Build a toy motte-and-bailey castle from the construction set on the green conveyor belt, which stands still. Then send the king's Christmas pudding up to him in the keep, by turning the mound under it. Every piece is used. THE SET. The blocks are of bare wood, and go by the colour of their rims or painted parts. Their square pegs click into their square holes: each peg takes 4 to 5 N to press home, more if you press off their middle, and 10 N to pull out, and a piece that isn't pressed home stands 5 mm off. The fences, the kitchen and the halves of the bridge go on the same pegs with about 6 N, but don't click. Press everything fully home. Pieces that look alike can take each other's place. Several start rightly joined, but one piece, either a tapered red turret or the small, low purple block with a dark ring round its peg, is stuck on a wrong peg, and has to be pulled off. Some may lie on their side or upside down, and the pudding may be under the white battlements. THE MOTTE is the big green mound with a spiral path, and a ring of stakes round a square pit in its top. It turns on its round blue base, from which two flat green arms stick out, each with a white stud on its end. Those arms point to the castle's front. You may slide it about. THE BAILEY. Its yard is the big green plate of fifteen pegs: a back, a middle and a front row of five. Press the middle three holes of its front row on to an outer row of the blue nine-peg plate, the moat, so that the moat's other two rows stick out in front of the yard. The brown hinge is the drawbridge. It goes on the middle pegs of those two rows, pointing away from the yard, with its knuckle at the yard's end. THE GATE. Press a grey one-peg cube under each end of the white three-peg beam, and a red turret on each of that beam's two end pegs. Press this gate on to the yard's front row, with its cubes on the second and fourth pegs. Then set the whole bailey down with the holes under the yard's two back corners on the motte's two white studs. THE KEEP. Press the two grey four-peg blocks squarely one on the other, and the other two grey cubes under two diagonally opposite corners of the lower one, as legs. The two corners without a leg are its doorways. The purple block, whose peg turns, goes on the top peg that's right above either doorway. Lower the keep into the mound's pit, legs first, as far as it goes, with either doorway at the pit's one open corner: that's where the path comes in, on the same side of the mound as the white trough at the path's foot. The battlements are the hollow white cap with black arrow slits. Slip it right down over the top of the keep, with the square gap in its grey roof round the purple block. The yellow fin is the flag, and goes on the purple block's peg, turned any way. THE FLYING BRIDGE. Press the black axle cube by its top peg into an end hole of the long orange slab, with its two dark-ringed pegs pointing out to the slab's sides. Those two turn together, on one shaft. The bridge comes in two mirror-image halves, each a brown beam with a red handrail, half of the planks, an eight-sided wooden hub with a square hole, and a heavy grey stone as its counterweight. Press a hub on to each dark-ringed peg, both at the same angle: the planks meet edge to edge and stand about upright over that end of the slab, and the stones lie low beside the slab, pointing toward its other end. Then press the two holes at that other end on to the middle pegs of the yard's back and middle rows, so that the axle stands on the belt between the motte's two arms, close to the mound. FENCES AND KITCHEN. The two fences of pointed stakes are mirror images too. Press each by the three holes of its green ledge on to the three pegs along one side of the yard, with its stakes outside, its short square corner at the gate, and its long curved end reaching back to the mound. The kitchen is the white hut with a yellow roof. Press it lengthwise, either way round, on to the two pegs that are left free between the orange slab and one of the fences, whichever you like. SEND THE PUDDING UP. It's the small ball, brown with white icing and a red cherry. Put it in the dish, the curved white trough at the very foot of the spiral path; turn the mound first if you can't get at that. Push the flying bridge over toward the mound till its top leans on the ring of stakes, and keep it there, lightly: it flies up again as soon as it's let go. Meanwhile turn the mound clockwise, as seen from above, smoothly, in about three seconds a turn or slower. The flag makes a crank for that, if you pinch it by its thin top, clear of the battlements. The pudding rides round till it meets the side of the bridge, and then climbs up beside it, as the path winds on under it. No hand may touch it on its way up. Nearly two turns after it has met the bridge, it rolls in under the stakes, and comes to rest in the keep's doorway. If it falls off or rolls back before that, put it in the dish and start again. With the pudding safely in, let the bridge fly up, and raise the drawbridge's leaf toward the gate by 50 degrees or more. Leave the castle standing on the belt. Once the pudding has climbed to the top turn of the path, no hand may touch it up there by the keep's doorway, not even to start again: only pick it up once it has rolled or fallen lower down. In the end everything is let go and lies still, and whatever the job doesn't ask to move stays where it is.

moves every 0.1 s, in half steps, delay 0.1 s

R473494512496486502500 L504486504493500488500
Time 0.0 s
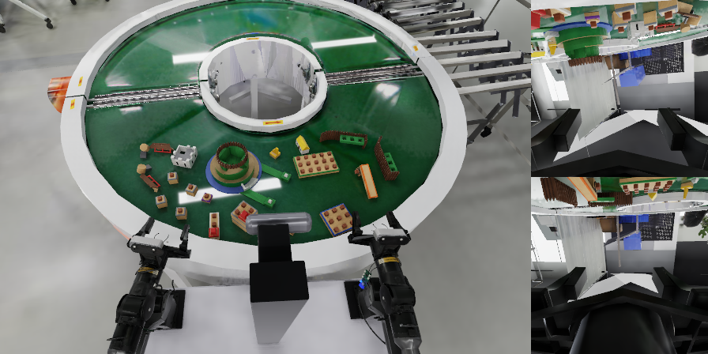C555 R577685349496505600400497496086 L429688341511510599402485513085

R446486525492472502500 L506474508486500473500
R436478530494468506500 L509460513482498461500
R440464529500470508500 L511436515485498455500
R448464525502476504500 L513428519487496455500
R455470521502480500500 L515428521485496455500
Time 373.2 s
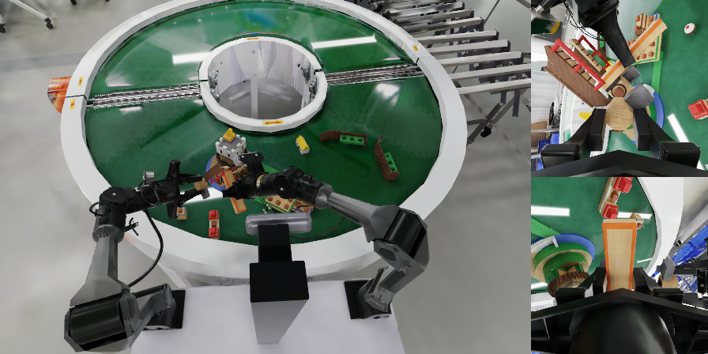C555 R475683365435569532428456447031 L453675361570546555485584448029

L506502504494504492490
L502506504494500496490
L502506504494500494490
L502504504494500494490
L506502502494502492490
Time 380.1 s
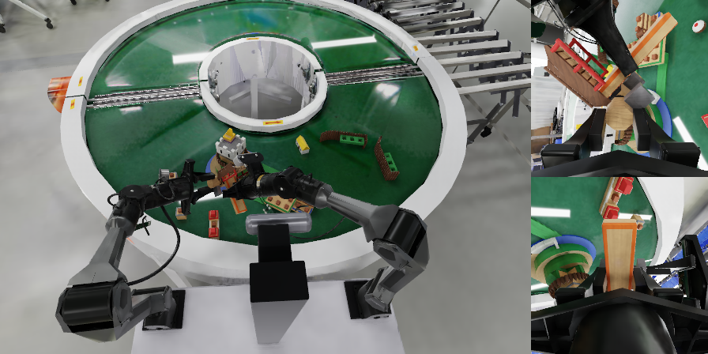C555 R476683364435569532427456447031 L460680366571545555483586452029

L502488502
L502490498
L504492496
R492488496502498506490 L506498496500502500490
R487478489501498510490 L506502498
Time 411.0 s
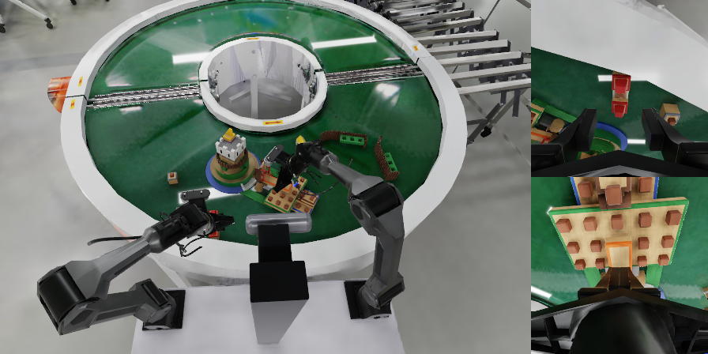C555 R513714395471594519447501415000 L454702343500593536401506486050

R500524500 L498498528514510509500
R507540488494498494500 L498498528514510507500
R513556479489498489500 L498498528514510507500
R520564469483496487500 L498498528514510509500
R526576459479494483500 L498498528514510509500
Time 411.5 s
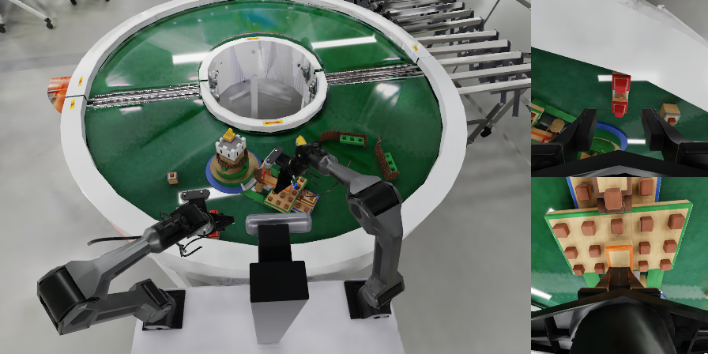C555 R513717395472594519447501415000 L454702343500593536401506486050

R533588450473494478500 L498498528514510507500
R539600440467492476500 L498498528514510507500
R546608431464492472500 L498498528514510509500
R553618421460492470500 L498498528514510509500
R561630409454490465500 L498498528514510507500
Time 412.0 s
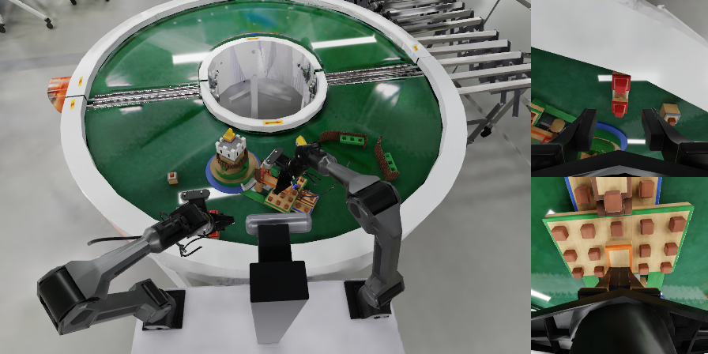C555 R513718395472594518447500415000 L454702343500593536401506486050

R570642398448490461500 L498498528514510507500
R568640400448490463500 L498498528514510509500
R568632402450490463500 L498498528514510509500
R566628402452490465500 L498498528514510507500
R568628402452490465500 L498498528514510507500
R557614415458490470500 L498498528514510509500
R548598429463492474500 L498498528514510509500
R542588438469492478500 L498498528514510507500
R535582446473494480500 L498498528514510507500
R526570457479496485500 L498498528514510509500
R520556467483496489500 L498498528514510509500
R513542477488496491500 L498498528514510507500
R507526486494498496500 L498498528514510507500
R502512496500498500500 L498498528514510509500
R496496502504500502500 L498498528514510509500
R496498502 L498498528514510507500
L498498528514510507500
L498498528514510509500
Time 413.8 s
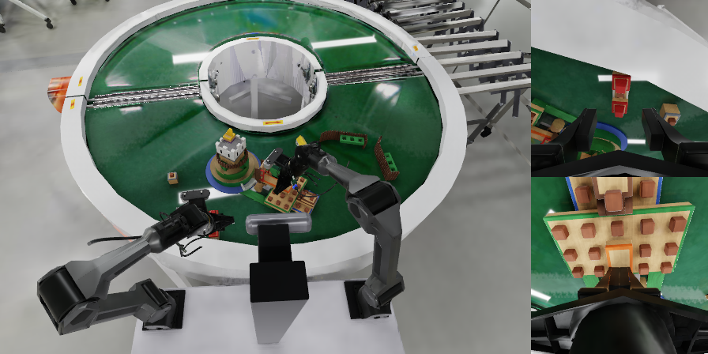C555 R513718395472594518447501415000 L454702343500593536401506486050

L498498528514510509500
L498498528514510507500
L498498528514510507500
L498498528514510507500
L498498528514510509500
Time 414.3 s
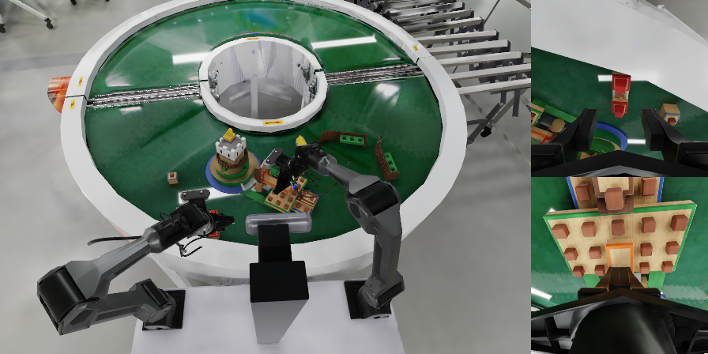C555 R513718396472594519447501415000 L454702343500593536401506486050

L498498528514510509500
L497498526512510509500
L497498522512508507500
L497498522512508507500
L497498522512508507500
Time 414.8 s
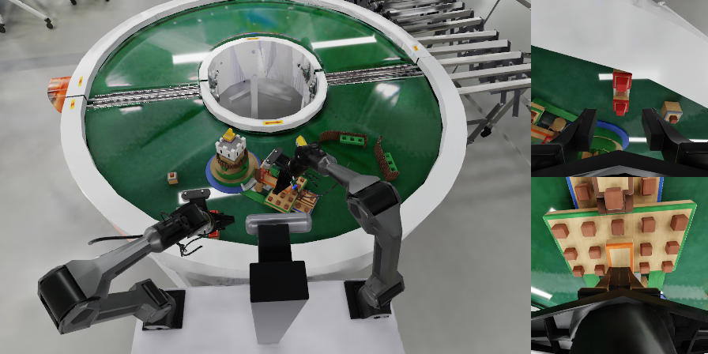C555 R513718396472594519447501415000 L454702344500593537401506487050

L497498522512508507500
L495498520510508507500
L495498520510508507500
L495498520510508509500
L497498520510506507500
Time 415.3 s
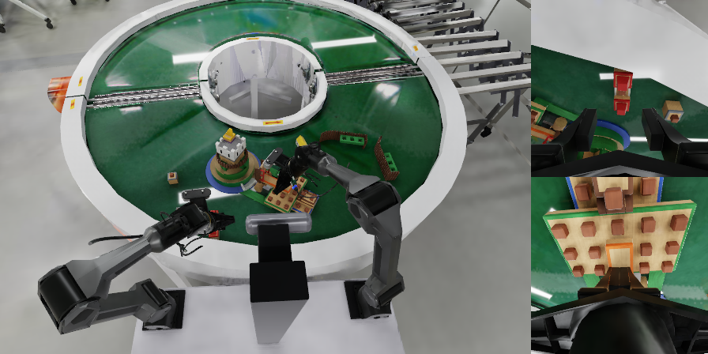C555 R513718396472594519447501415000 L455702345501593537401506488050

L495498520510506507500
L495498520510506507500
L495498520510506507500
L495498520510506507500
L495498520510506507500
R504462504500502500540 L497498520510506507500
R506422508500504500540 L497498520510506507500
R514416535504512502540 L495498520510506507500
R529424562510522505521 L495498520510506507500
R536450568510524503507 L495498520510506507500
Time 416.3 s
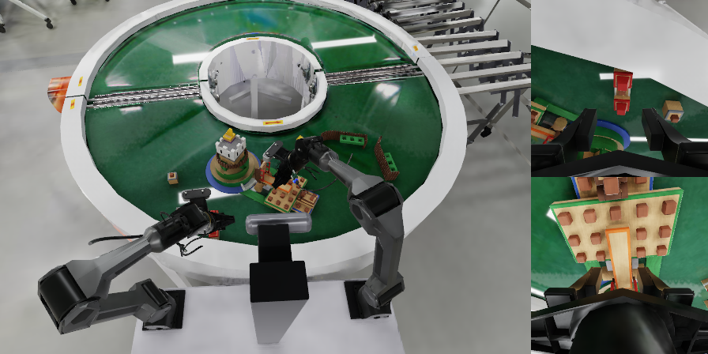C555 R513709397471594520443500418049 L455702345501593537401506488050

R544466575510528503500 L495498520510506507500
R545476581510530503500 L495498520510506507500
R542482575508526502500 L497500516510506507500
R546484579510528503500 L497500514508506506500
R546482577512528503500 L495500514508504506500
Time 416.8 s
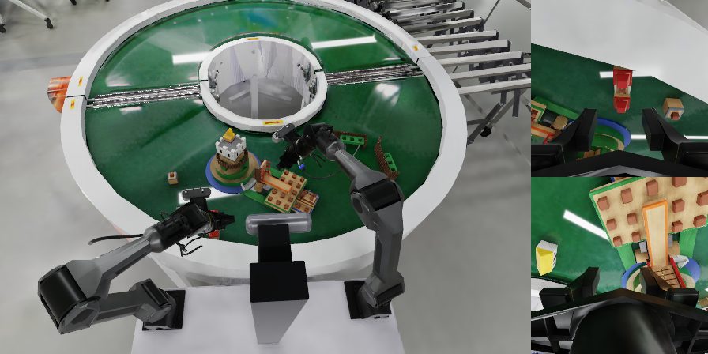C555 R519703410472591530429501430052 L454702345500592539401505489050

R546482575512526503500 L497502514506504504500
R533482556510518503500 L497502512506504504500
R529482552512514503500 L497500512506504506500
R527482548512514503500 L497500512506504504500
R529482550512514501500 L497500512506504504500
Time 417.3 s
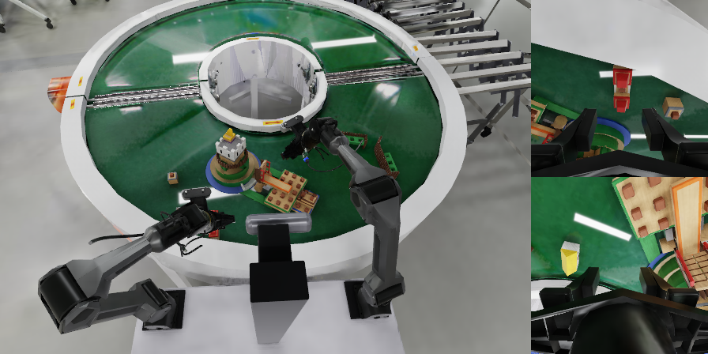C555 R525703419475590534420500440052 L454702346500592539401505489050

R527480550514512501500 L497500512506504504500
R525480546514510501500 L497500512506504504500
R522478541514510501500 L497500512508504504500
R522478539514508501500 L497500512506504504500
R522476539514508501500 L497500510506504504500
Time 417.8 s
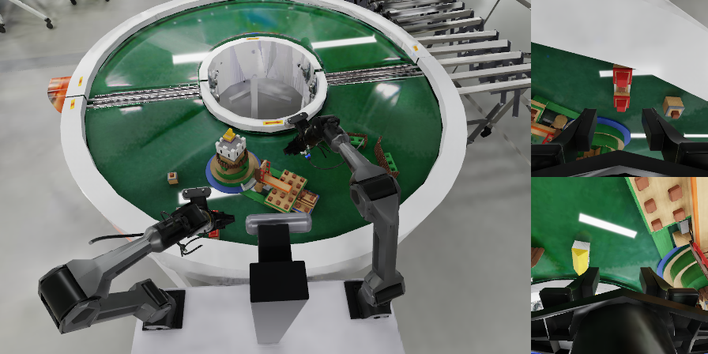C555 R528704423476590538416500446052 L454702346500592540401505489050

R522476539514508501500 L498502508504504504500
R520478537512508501500 L498502508504504504500
R516478531512506499500 L498502508504504504500
R514478527512504499500 L498500508504504504500
R513478525512502499500 L498500508504504504500
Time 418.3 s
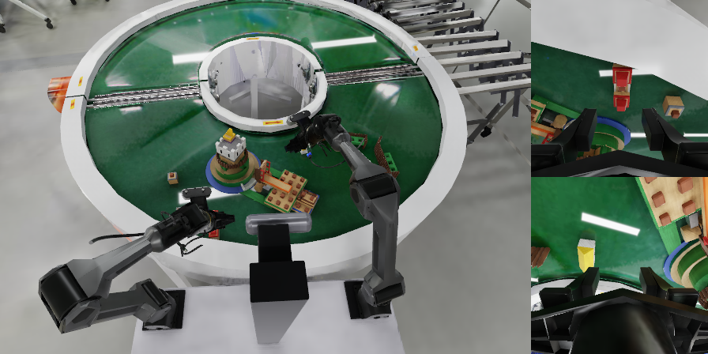C555 R530704426477589539414500449052 L454702346500592539401504489050

R511478525512502499500 L498500508504504504500
R511478523512502499500 L498500508504504504500
R511476523512502499500 L498500508506504504500
R511478525512502499500 L498500508506504504500
R511478523512502499500 L498500506
R511476523512502499500 L500500504
